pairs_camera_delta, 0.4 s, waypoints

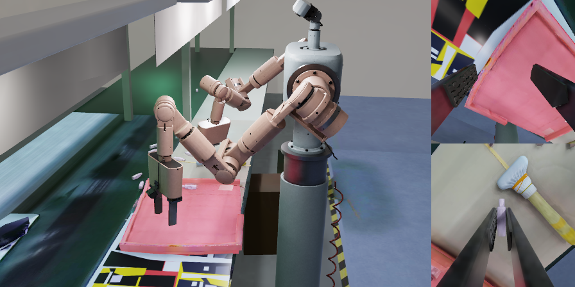R -37 61 2169, -18 81 56, 80 -21 56, 12. L -154 219 1556, -3 94 33, -55 -29 78, 82. Camera 860, 0 -94 -34

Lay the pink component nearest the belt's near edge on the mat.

R: position x=+1 y=+22 z=+7 grip=-6 | L: position x=-1 y=-1 z=-4 rotation rx=+0.0 ry=-0.1 rz=+0.1
